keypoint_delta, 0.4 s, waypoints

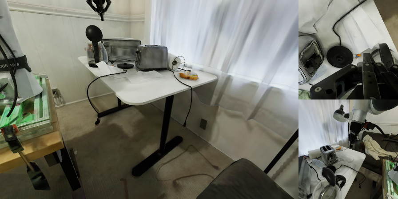R -271 -54 825, 5 99 16, -100 6 -7, 1. Camera 273, 3 49 87, 100 -5 0

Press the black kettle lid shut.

R450496562469501503479498495
